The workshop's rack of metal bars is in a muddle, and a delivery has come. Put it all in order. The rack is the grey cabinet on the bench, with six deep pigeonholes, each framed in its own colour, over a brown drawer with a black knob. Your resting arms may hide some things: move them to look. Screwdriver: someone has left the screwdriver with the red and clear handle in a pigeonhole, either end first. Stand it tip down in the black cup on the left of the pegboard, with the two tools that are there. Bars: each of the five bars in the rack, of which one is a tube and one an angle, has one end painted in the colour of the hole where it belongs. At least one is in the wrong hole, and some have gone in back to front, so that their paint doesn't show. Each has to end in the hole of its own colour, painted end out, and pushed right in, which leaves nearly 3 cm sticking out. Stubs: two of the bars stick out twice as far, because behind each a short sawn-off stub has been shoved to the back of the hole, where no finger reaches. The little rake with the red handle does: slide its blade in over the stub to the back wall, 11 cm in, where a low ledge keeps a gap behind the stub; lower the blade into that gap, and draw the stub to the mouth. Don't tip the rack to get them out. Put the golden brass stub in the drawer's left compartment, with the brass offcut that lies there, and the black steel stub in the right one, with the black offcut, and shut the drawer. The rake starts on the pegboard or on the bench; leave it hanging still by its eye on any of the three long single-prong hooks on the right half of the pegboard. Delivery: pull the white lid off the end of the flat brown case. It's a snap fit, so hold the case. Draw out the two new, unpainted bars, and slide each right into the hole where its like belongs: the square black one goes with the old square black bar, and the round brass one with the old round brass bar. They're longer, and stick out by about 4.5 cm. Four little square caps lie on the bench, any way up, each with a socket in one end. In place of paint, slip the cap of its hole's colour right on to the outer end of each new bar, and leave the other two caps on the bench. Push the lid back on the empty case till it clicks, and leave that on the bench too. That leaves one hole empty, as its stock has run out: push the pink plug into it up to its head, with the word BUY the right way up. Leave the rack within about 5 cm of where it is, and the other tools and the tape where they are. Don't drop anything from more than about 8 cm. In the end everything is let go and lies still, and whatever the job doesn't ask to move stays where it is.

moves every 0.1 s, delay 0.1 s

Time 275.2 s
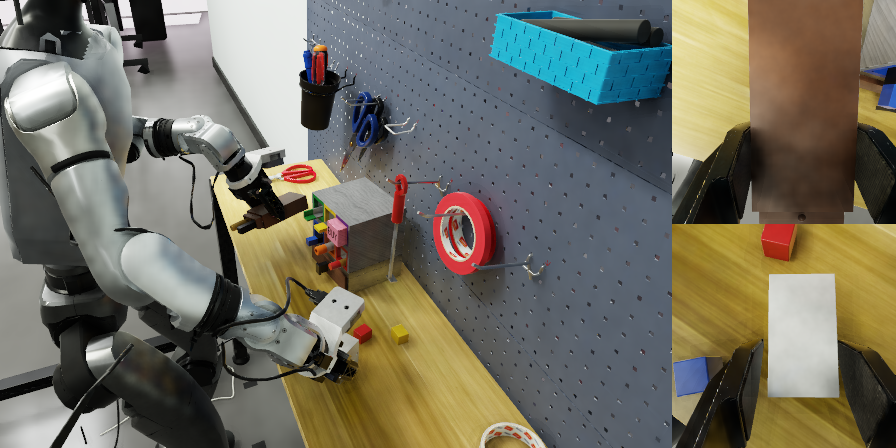C533 R503646379537577552581501441043e451580351 L473629453546588515566478428051e408592460

R503497501
R503497500
R497487493
R492476486
R489467485
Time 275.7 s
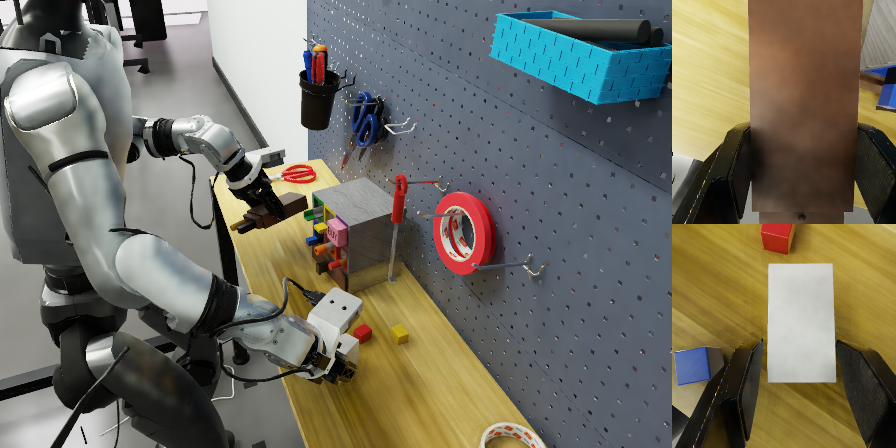C533 R500644374537579549581499441043e449579348 L473629453546588515566478428051e408592460

R490464491504499498500
R487472510509501502500
R485481529514503506500
R487488533514504507500
R486490532513505507496
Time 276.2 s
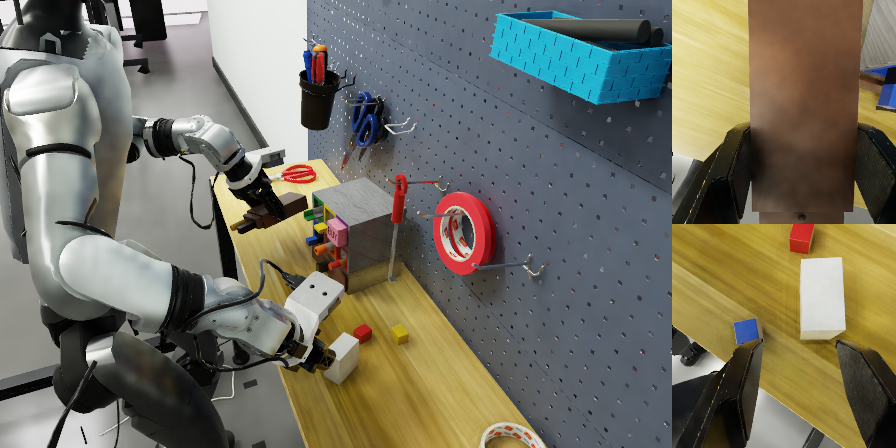C533 R493635378533575557580510440043e443574340 L473629453546588515566478428051e408592460

R483491534514505508500
R485491530513504507500
R486490530513504508500
R484490533513505509500
R485490530512505508500
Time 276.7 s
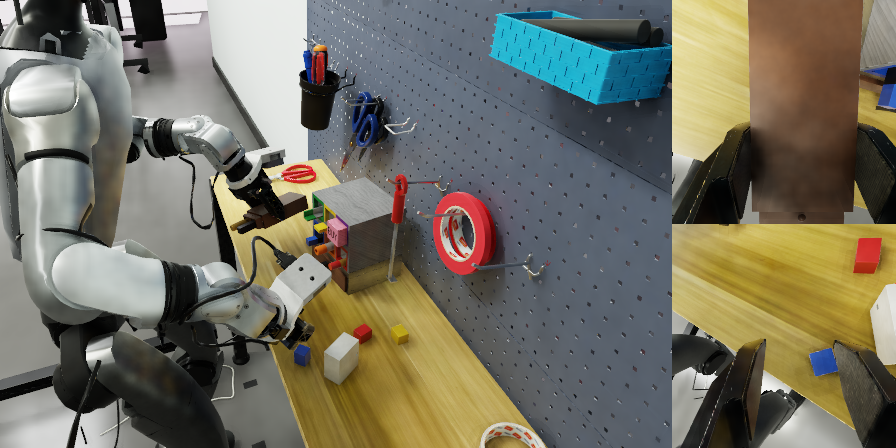C533 R485633391527569567573531439040e441577341 L473629453546588515566478428051e408592460

R484490530513505508495
R483490533514505508495
R485491530513504507500
R485490530513504508500
R482490532514505509500
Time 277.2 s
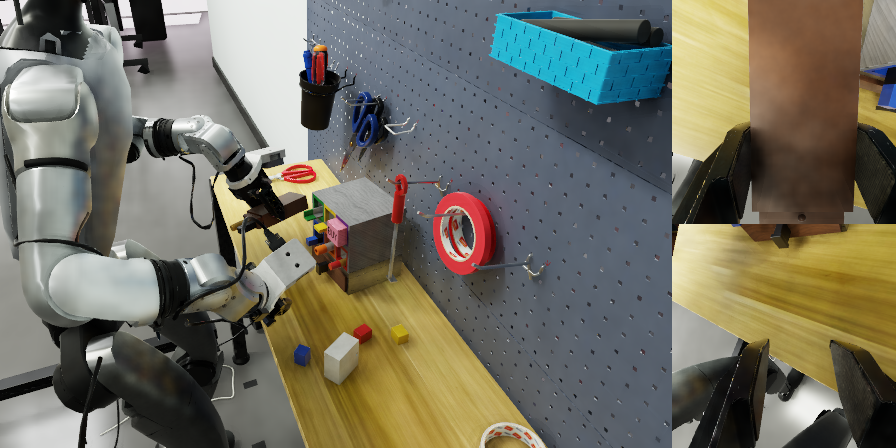C533 R478631403524560576564549441036e437581344 L473629453546588515566478428051e408592460

R483491530513504508500
R483491530512504508500
R481491533513504509500
R481492530513504509500
R481492529513504509495
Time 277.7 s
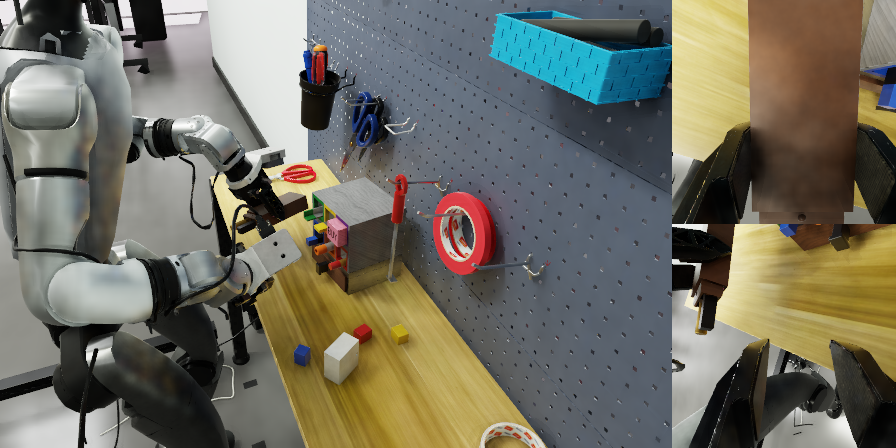C533 R469628417521549584552567448036e433586349 L473629453546588515566478428051e408592460

R482491530513504508495
R483492529512504508500
R489494518508502505500
R491495515507502505500
R490495515507502505500
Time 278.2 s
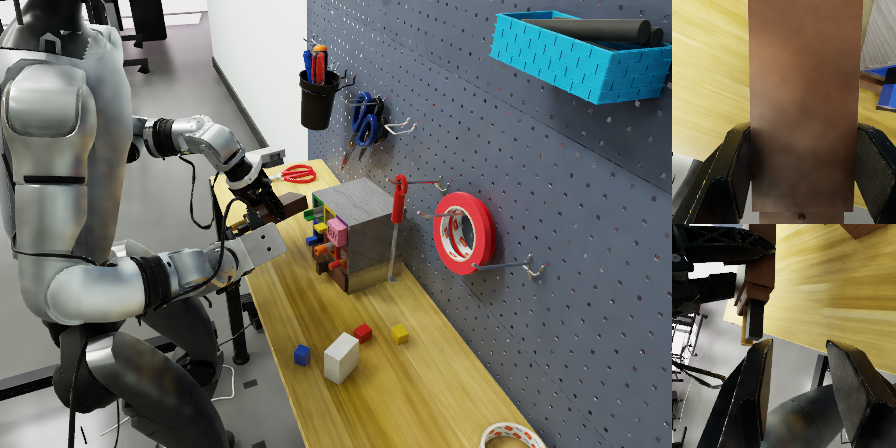C533 R464627426520541589544577455032e429590354 L473629453546588515566478428051e408592460

R490494516507503505500
R491494514506502504500
R492495512506502504500
R493495511506501503500
R493495510505501503500
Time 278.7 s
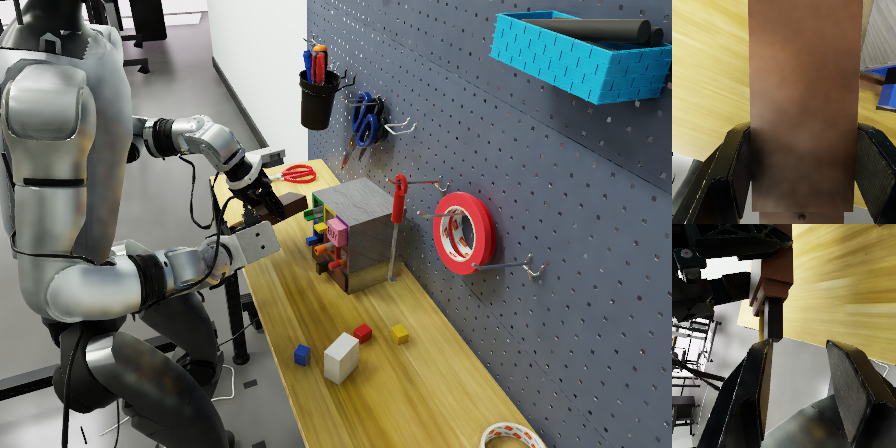C533 R461626431521536591538582458032e427591356 L473629453546588515566478428051e408592460

R493494511505501503500
R493494511505501503500
R494495508504501502500
R496496505504501502500
R497496504503501501500
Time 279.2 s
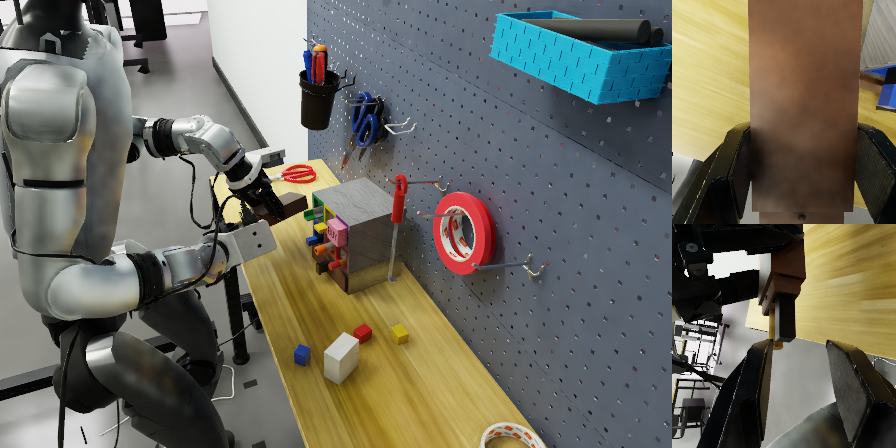C533 R460626433521534592536584460032e426592358 L473629453546588515566478428051e408592460

R497495504503501501500
R497494504503500501500
R497494504
R497494504
R497494505503500500500
R498494505503500500500
R498494504
R498494504
R498494504
R498494504
R498494504
R498494504
R498494504
R498495504
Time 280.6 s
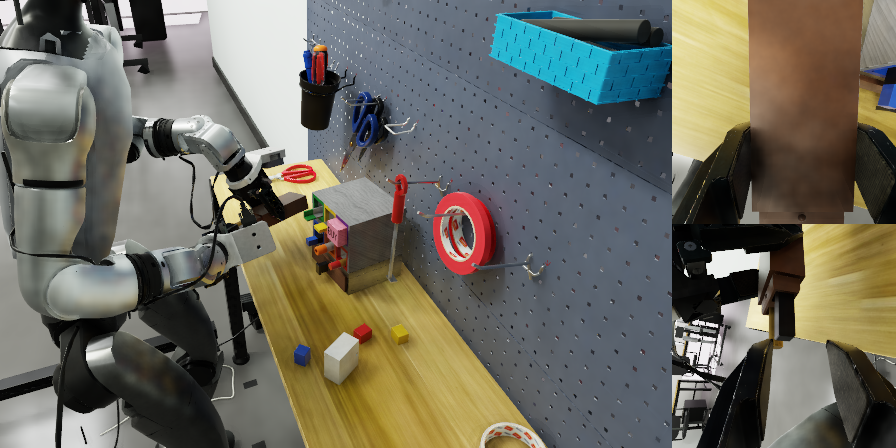C533 R459625433521533592536585461032e426592358 L473629453546588515566478428051e408592460

R498497503
R499498502
R499498501
hold
R499500508
R500502515
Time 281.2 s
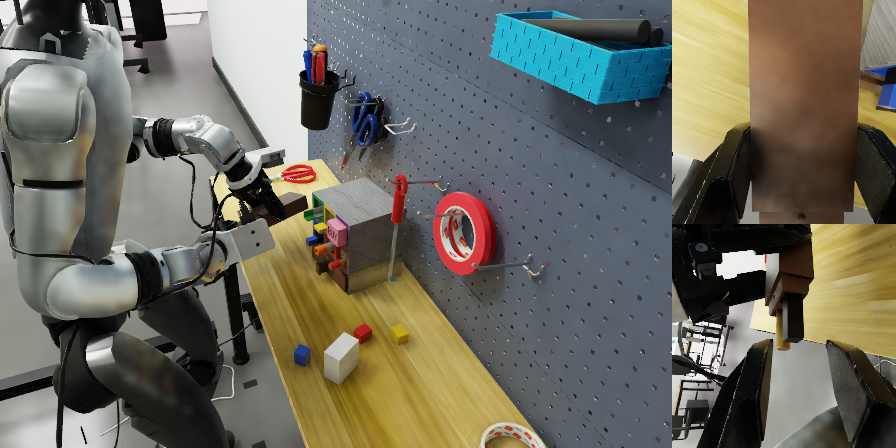C533 R459624434521531593536586463032e426592359 L473629453546588515566478428051e408592460

R502506519
R504508519
R503508514
R502507510
R501505505
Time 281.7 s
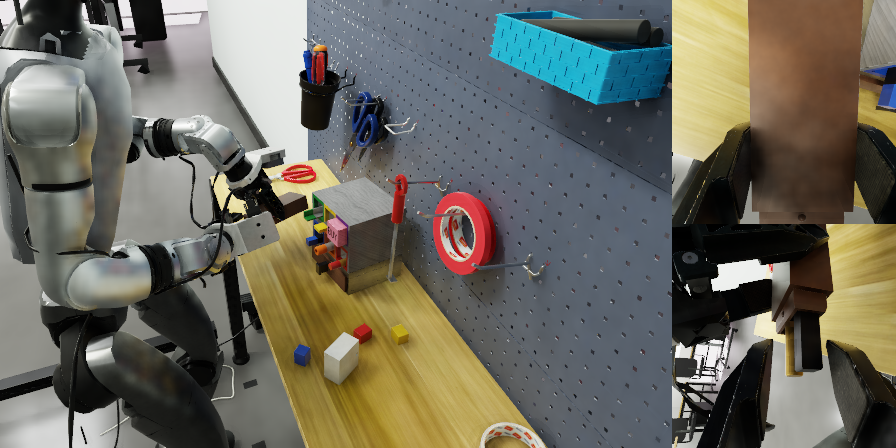C533 R460626442521531593535586463032e428594364 L473629453546588515566478428051e408592460

R500503503
R500501501
hold
hold
R500500501500500500494
R500500501500500500494
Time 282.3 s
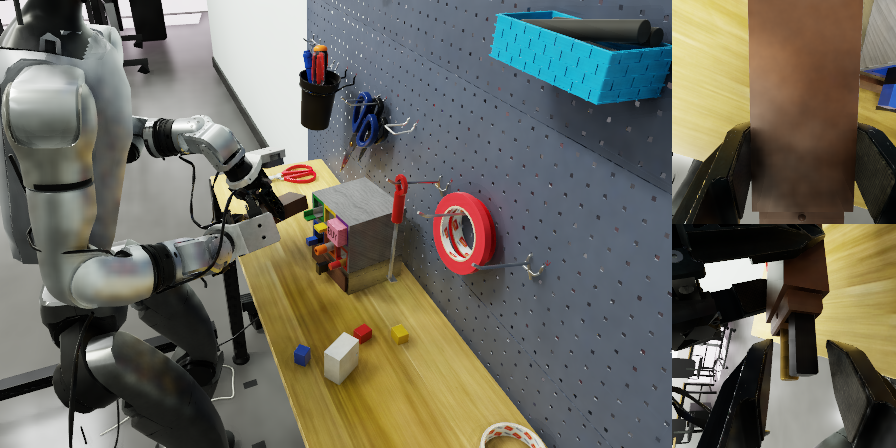C533 R460626442521531593534586463029e428594365 L473629453546588515566478428051e408592460

R500500501500500500471
R499500501500500500474
R500500501499500500487
R500500500499500500487
R500500500499500500487
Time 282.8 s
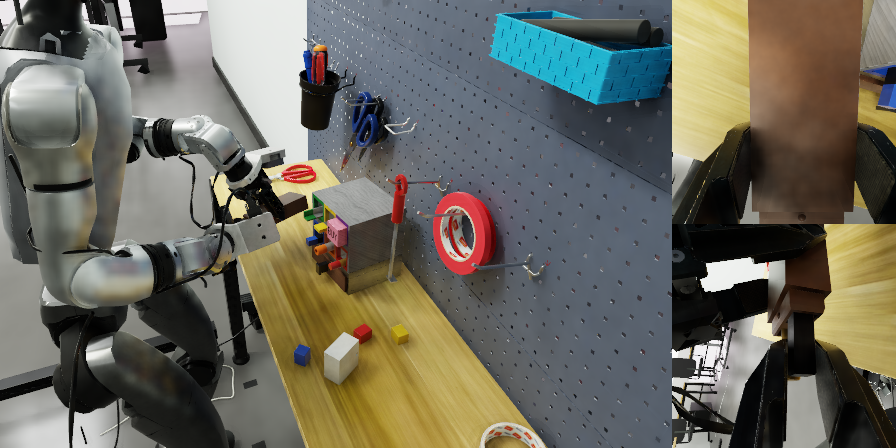C533 R460626442521531593535586463014e428594365 L473629453546588515566478429051e409592460

R497501498 L511500510
R494501495 L522499521
R494501495 L520499520
R492501495 L518501521
R492502494 L518502521
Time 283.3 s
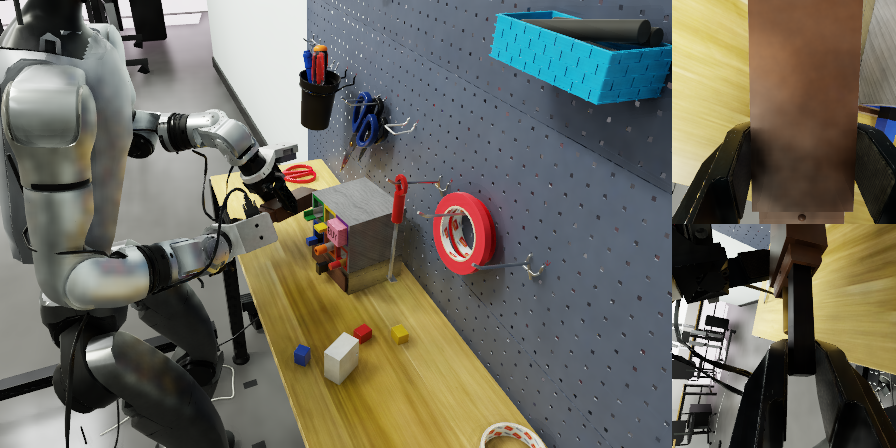C533 R459626441522531592534586462014e427594364 L480629458546588514565477428051e415590463

R493501495 L520501523
R495501497 L511501515
R496501497 L508501513
R496500497 L509500513
R496499497 L511499514
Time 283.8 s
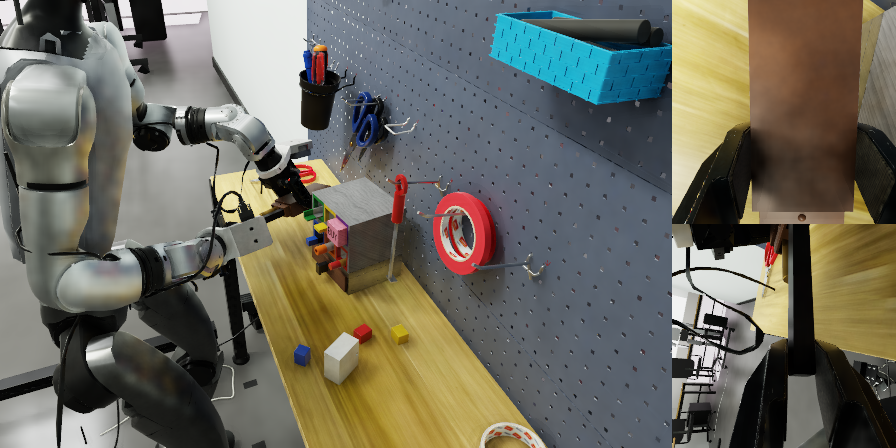C533 R457626439521532592534586462014e425593363 L486630464546588514566477428051e420588466

R496499498 L509499512
R497499498 L507499511
R497499499 L506499511
R497499499 L506499511
R497499499 L506499511e506499499
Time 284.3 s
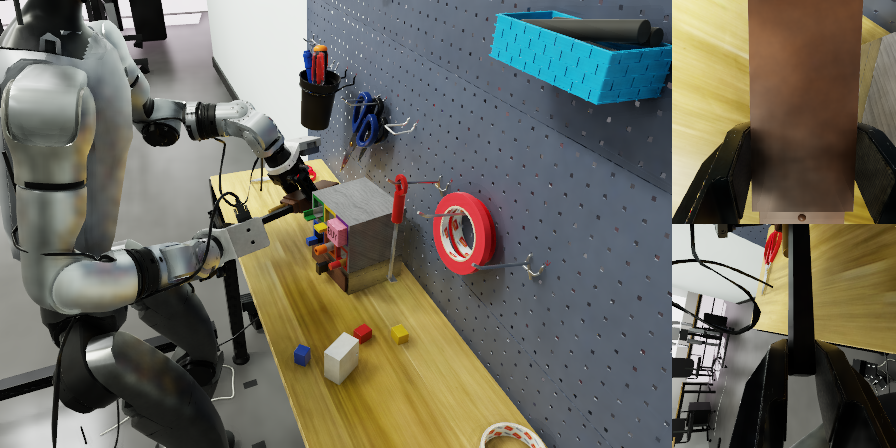C533 R456627439521532592534586462014e425593362 L489630467545588513566477428051e424587467

R498499499 L506498510e505499498
L504498508
R499498500 L502498506
R499498500 L501499504
R499497501 L501499503
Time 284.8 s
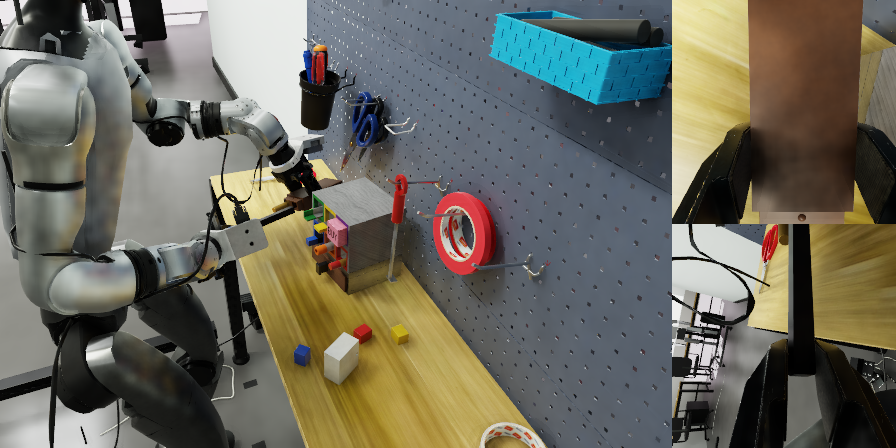C533 R456627438521534592534585461014e424593361 L490630468545588513566477428051e425586466

R500497501 L501498503
R500497501 L501498503
R500497501 L501498503
R500497501 L501498503
R499497501 L501498503
R499497501 L501498503
R500498501 L501499502
L501499502
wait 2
R499501494505504502490
R498504487509509506490
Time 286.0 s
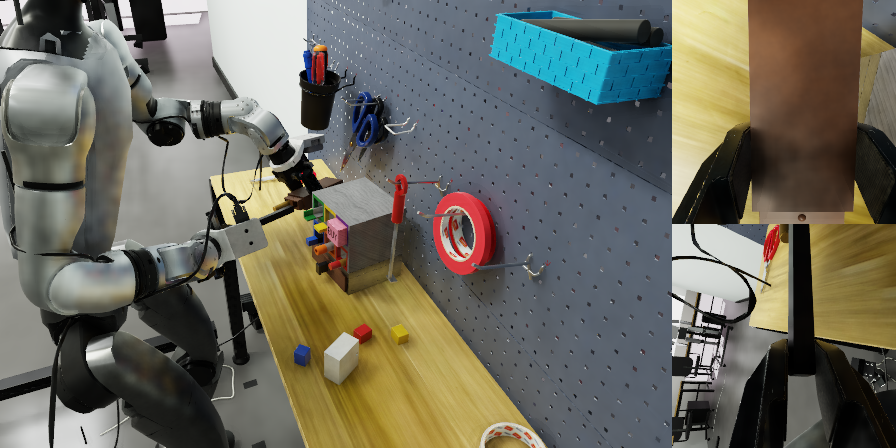C533 R456626438522531593534586463014e423593361 L491629469546588513566477429051e425586466

R498507482511512508490
R501506481512513509490
R501505482512513509490
R500506483511513508490
R500505487508510506490
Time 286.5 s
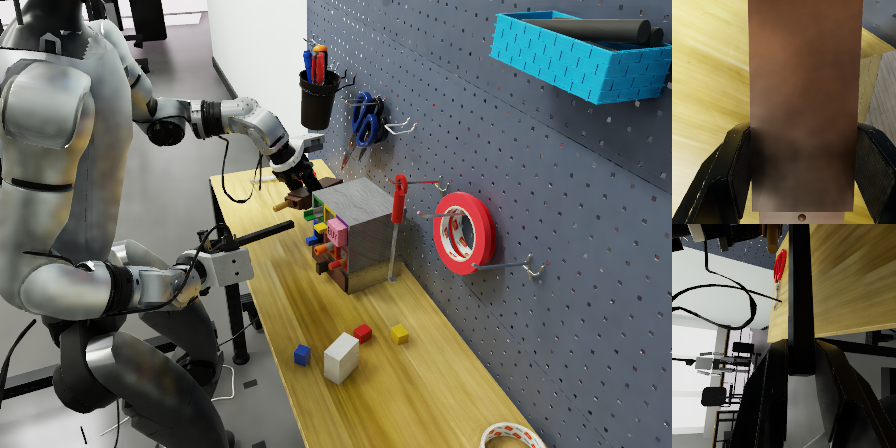C533 R454629430535519592517595474014e418592361 L491629469545588514566477429051e425586466

R504504494504505503490
R506503500502502502490
R507503502
R507503503
R507504503
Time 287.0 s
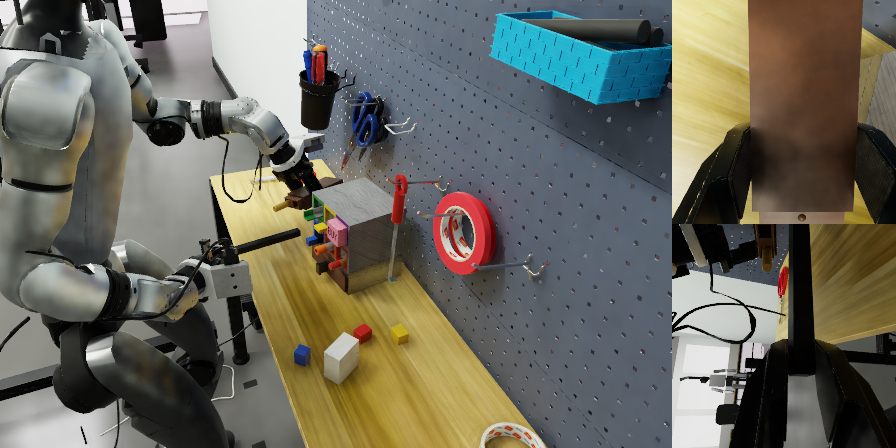C533 R457630430539517591514596476014e418592362 L491629469545588514566477429051e425586466

R506504503
R504503501
R502502500
hold
hold
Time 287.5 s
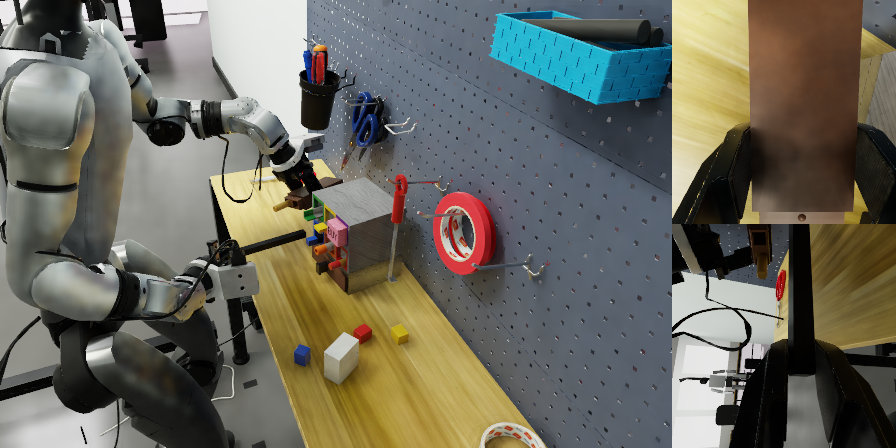C533 R459631430539517591514596476014e420593363 L491629469545588514566477429051e425586466

hold
hold
R501500499
R503501498
R504501497
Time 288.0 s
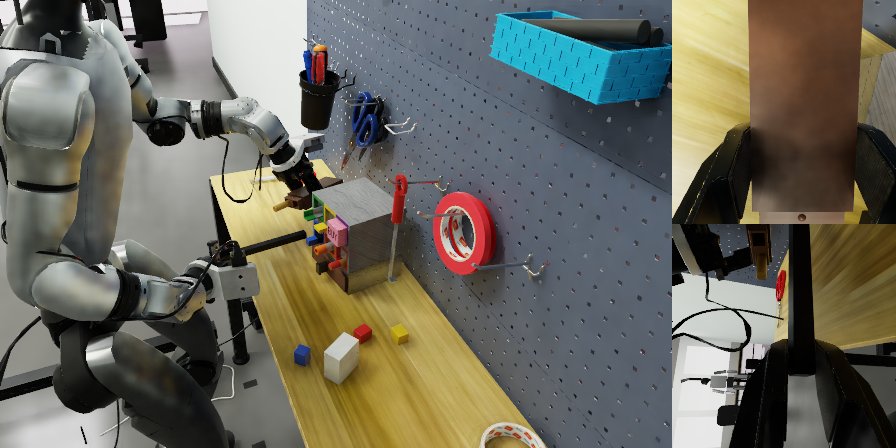C533 R459631430539516591513596477014e420593363 L491629469545588514566477429051e425586466

R504502496
R503502495
R504502495
R508501499
R510501502
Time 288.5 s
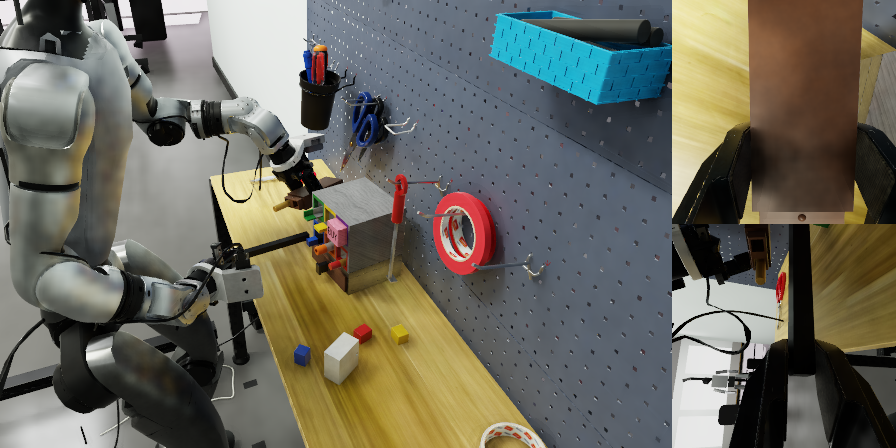C533 R461631429538516591513597477014e421593363 L491629469545588514566477429051e425586466

R511501504
R507502503
R506502502
R506502502
R507501504
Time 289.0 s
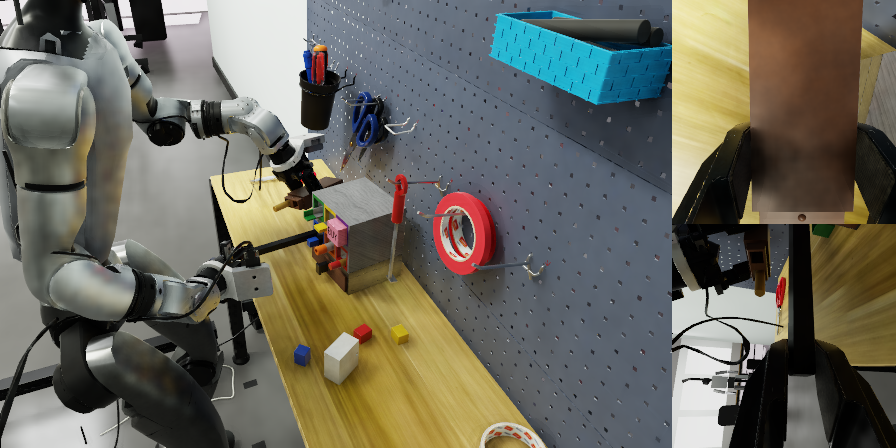C533 R464631431538516591513597477014e424594364 L491629469545588514566477429051e425586466

R508501504
R507502503
R504502501
R502501500
hold
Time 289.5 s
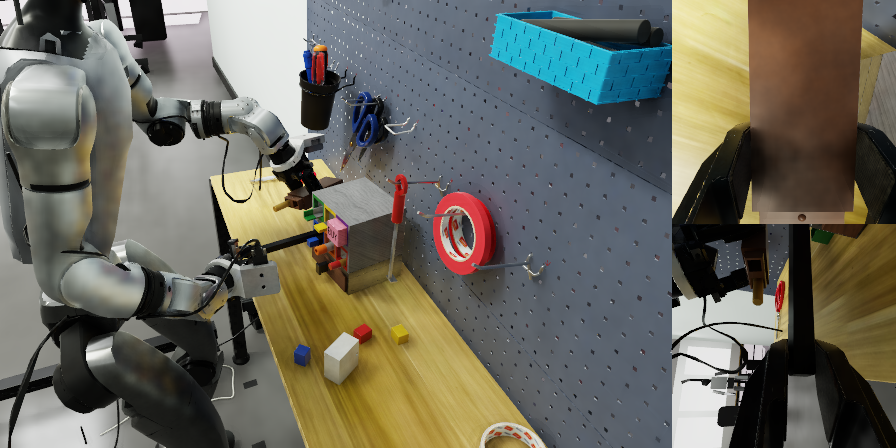C533 R466632432538516591513596477014e427594366 L491629469545588514566477429051e425586466

hold
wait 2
R514500508499500500490
R525501516499500501490
R525503516
R520506512498501504490
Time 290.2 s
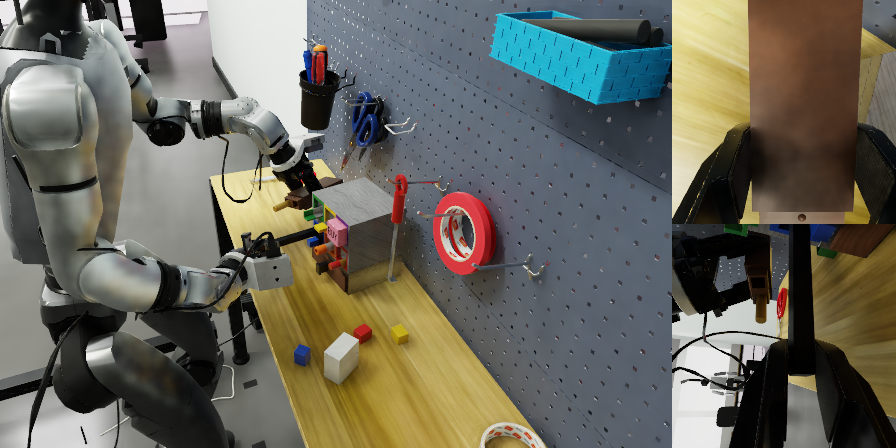C533 R473631437538516591514596477014e432594370 L491629469545588514566477429051e425586466

R517506509497501503490
R517504510498500503490
R514504508
R512503506
R508502504
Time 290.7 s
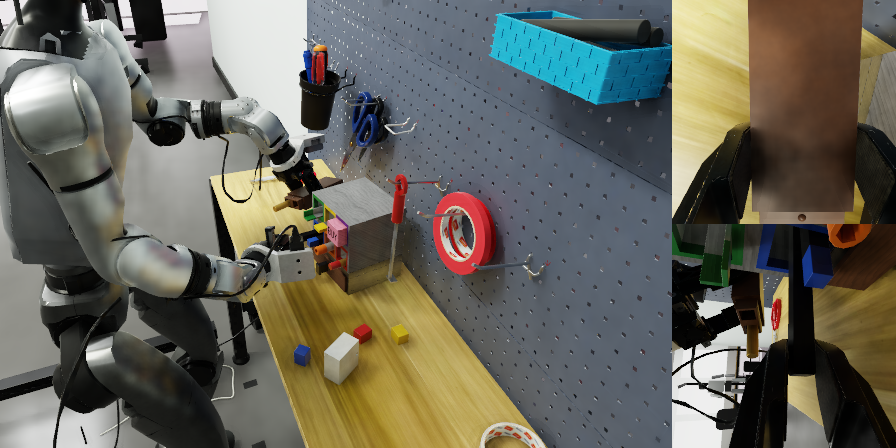C533 R480632441538519591511596475014e439593375 L491629469545588514566477429051e425586466

R507502503
R507503503
R506503502
R506503502
R507503503
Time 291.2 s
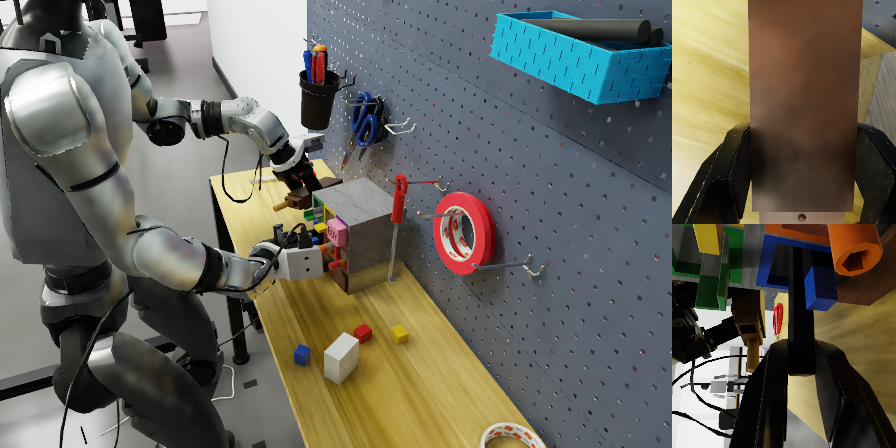C533 R483632443538519591510597476014e443592378 L491629469545588514566477429051e425586466

R507503502
R504503500
R502503499
R501503499
R501503499
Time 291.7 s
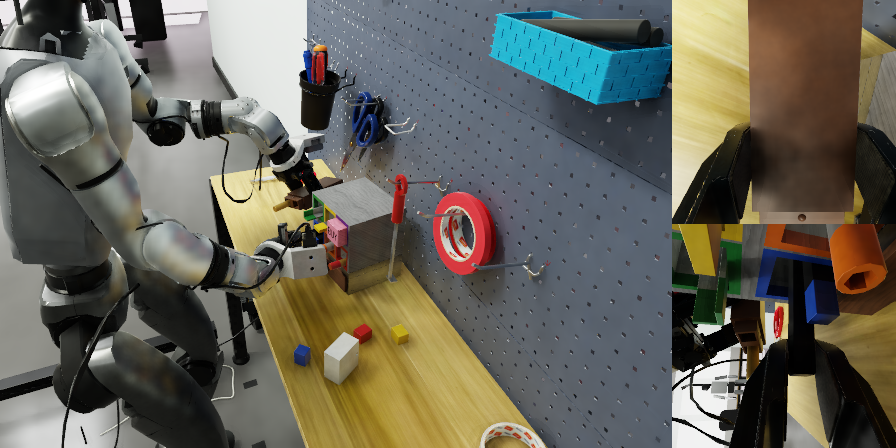C533 R484632444538518591510597476014e445591380 L491629469545588514566477429051e425586466

R501502499
R501502499
R501502499
R501503499
R501503499
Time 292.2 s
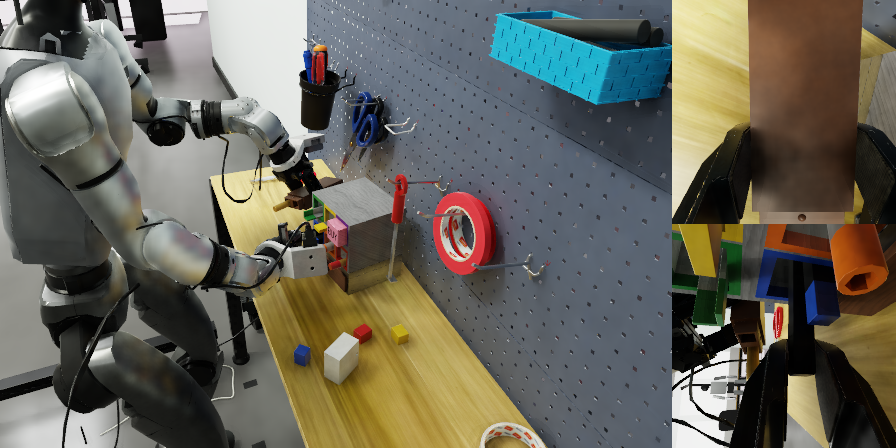C533 R484632444538519591510597476014e445591380 L491629469545588514566477429051e425586466

R501503499
R501502499
R501502499
R501502499
R501502498
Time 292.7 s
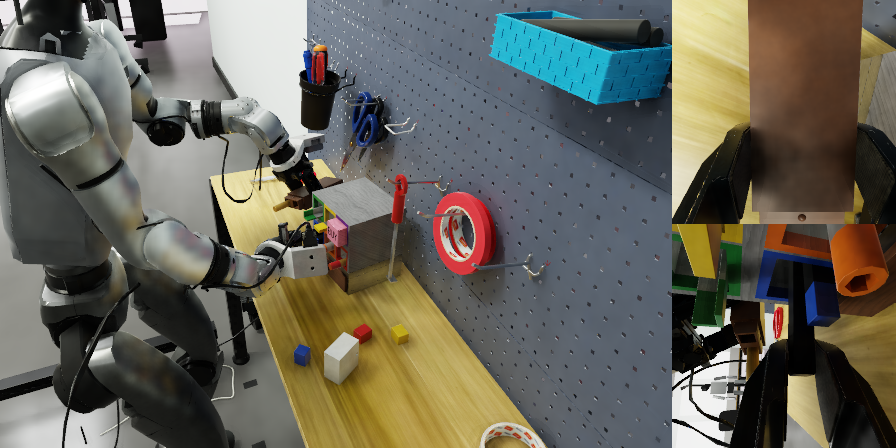C533 R485632444538519591510596476014e445591380 L491629469545588514566477429051e425586467

R500503498
R500503499 Le498491512
R500503499 Le499486518
R500502498 L500501497
R500502499 L500504490496501500490
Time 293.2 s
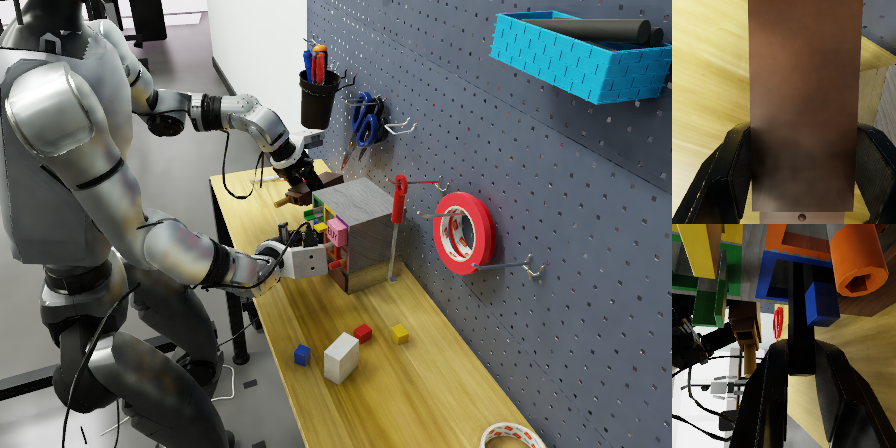C533 R485632444538519591510597476014e445591380 L491629471545588516566479428051e425583470

R500502499 L500502494
R500503498
R500503499
R500502499
R501502499
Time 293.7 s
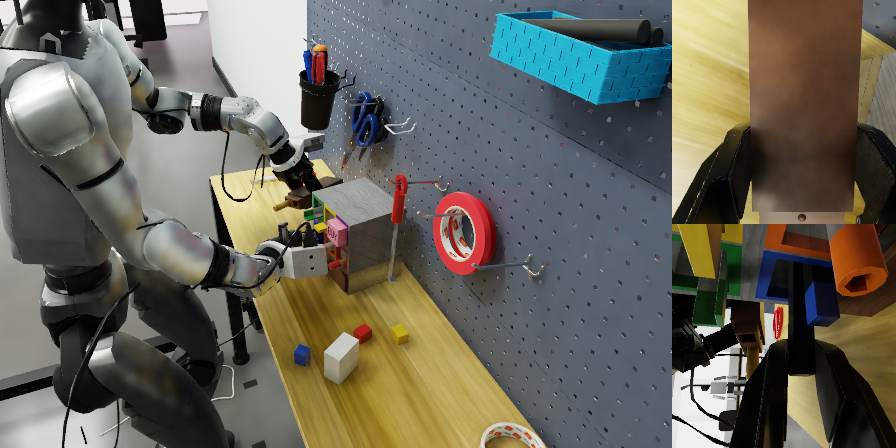C533 R484632444538519591510597476014e445591380 L491629469546588514566477428051e425583471

R501502499
R500503499
R500502499
R500502499
R500502499
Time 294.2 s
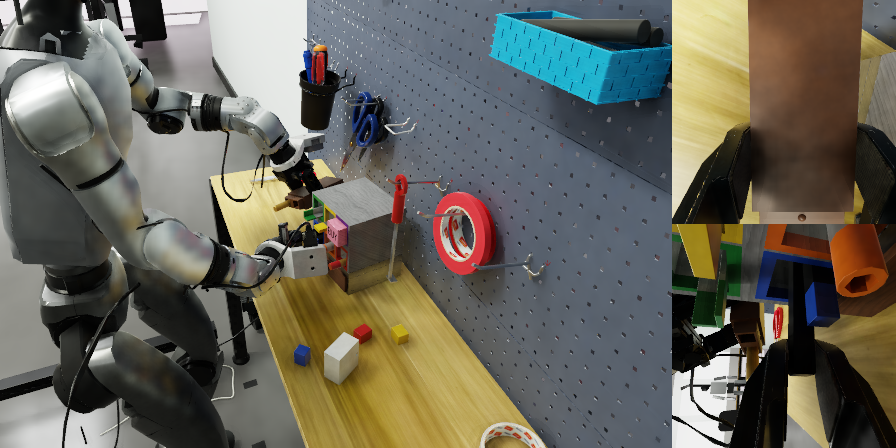C533 R485632444538519591510596476014e445591380 L491629469546588514566477428051e425583471

R500502498
R500502498
R500502499499500500524 L486498496496498495490
R500503499499500501524 L472496491492496490490
R500503499499500501519 L474493489492496489490
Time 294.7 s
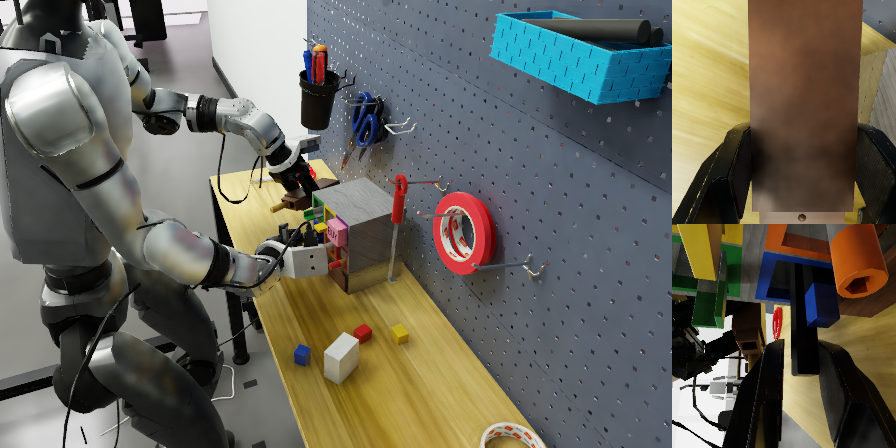C533 R485632444538519590510596475034e444592379 L484631468547588512567473431051e420584470

R495499486 L493476482491496485490
R490495474 L504466478490495483490e480512484
R490491480 L503474481492496487490e486513483
R495488493500497493500 L506473483493496489490
R497488499498495488500 L509470487495495490490
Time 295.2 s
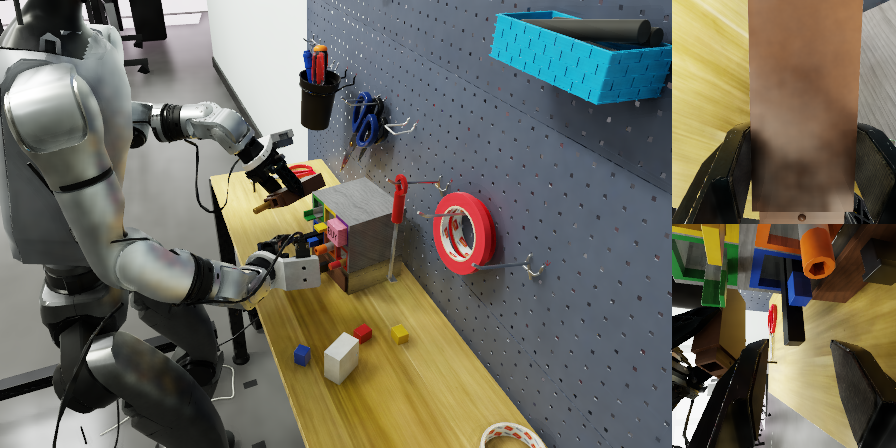C533 R482631437538519590510596475037e439593372 L483621461563578504564451441051e409589466

R497492496496494486500 L509470479492496489490
R497493495495494485500 L509470477491496489490
R496492496495494485500 L509468476490495488490
R496493496496494485500 L509470477491496489490e504511476
R497492496496494485500 L509468476492496489490e507511475
